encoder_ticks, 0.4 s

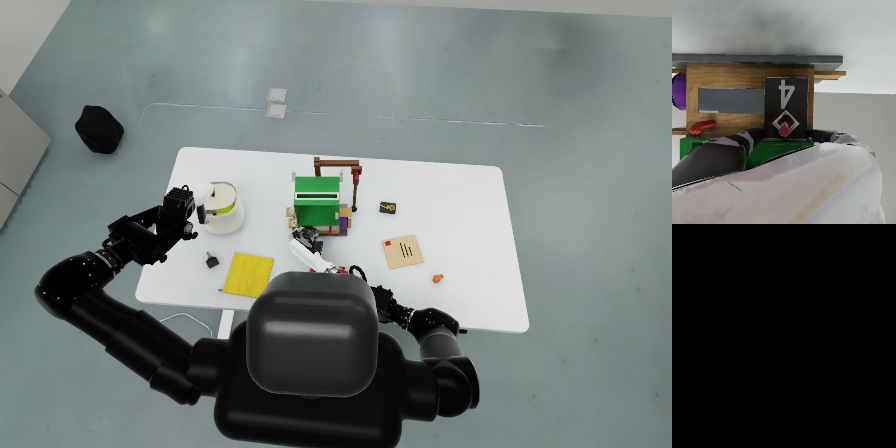R joints 35 2 21 75 124 12 -7, 457 69 37, 94 0 -34, -1 100 -2, 37, tips -25 131 203, -32 184 214, -39 127 163, -60 130 156, -82 134 150. L joints -95 64 16 -96 69 -22 31, 454 340 147, -3 -12 -99, 100 0 -3, 77, tips 27 98 188, 26 206 194, 37 127 148, 58 132 141, 79 136 135. Camera -81 -48 1099, 47 2 -88, 4 -100 -1
2443,2070,2287,2897,3456,2187,1966,37,-25,131,203,-32,184,214,-39,127,163,-60,130,156,-82,134,150,968,2779,2234,956,2828,1802,2395,77,27,98,188,26,206,194,37,127,148,58,132,141,79,136,135

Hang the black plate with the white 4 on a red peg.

2430,2060,2279,2934,3446,2208,1980,50,-25,131,203,-31,187,214,-39,127,163,-60,130,156,-82,134,150,968,2779,2234,956,2828,1802,2395,80,27,99,188,26,205,194,37,127,148,58,132,141,79,136,135
